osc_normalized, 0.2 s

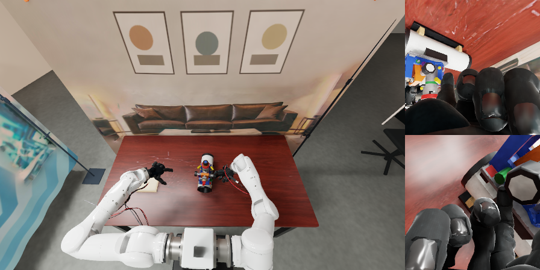R 463 -78 169, -25 97 9, 19 -4 98, 33, tips -56 -131 168, -27 -170 162, -30 -151 102, -14 -149 95, -2 -130 70. L 412 254 246, -14 -40 -91, 94 -34 1, 73, tips -58 112 204, -35 196 198, -1 133 118, 2 131 100, 14 126 83. Camera -71 -30 1282, 63 4 -77, 4 -100 -2

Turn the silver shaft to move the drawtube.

[-0.010, 0.000, -0.008, 0.001, 0.005, -0.001, 0.48, 0.000, 0.000, 0.000, 0.004, 0.006, -0.003, 0.000, 0.000, 0.000, 0.000, 0.000, 0.000, 0.000, 0.000, 0.000, 0.000, 0.000, 0.000, 0.000, 0.000, 0.000, -0.62, 0.000, 0.000, 0.000, 0.000, 0.000, 0.000, 0.000, 0.000, 0.000, 0.000, 0.000, 0.000, 0.000, 0.000, 0.000]
